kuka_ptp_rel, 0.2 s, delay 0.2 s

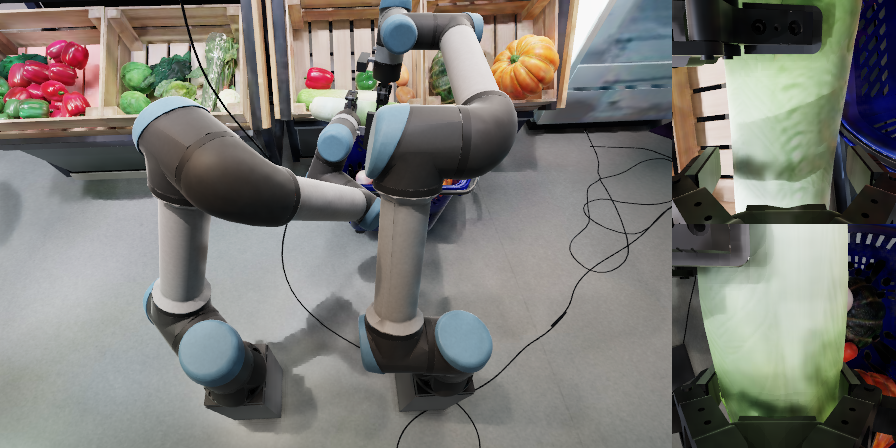R joints -184 -59 64 -79 -87 -81, 647 -154 533, -28 7 -96, 93 -23 -29, 72. L joints -227 -66 114 -196 -60 73, 644 -72 545, 86 -21 -46, -44 11 -89, 85. Camera -200 4 1271, 54 -1 -84, -4 -100 -1

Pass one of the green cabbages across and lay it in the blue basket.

R: GRIP(31.5)
L: PTP_REL {A1 -0.89, A2 -5.52, A3 4.75, A4 1.30, A5 0.70, A6 -0.67}
L: GRIP(84.9)
